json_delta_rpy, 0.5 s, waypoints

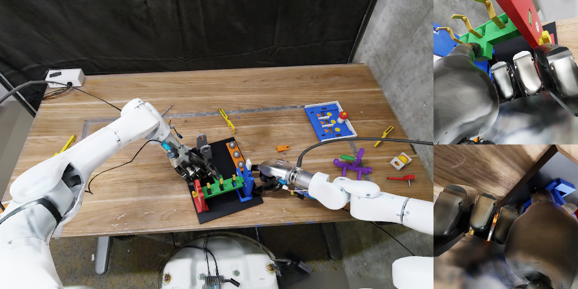R 425 -117 22, -9 56 -82, -98 -18 -1, 22, tips -17 -149 238, -16 -180 239, 3 -143 142, 23 -147 143, 40 -148 124. L 418 -7 102, -73 -68 -7, 1 9 -100, 12, tips -39 155 228, -40 176 229, -19 151 138, 1 153 133, 18 163 120. Camera 34 36 875, 55 -5 -83, -10 -100 0

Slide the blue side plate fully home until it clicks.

{"right": {"position": {"x": -3.4, "y": 14.7, "z": 0.6}, "rotation": {"roll": 0.1, "pitch": 0.0, "yaw": 0.2}, "index": {"index_x": -0.2, "index_y": -0.6, "index_z": 0.2}, "middle": {"middle_x": 0.0, "middle_y": -0.1, "middle_z": -0.1}}, "left": {"position": {"x": -0.1, "y": 0.1, "z": -0.1}, "grip": 0.00, "thumb": {"thumb_x": -0.1, "thumb_y": -0.3, "thumb_z": 0.2}, "index": {"index_x": -0.2, "index_y": 0.5, "index_z": 0.2}}}
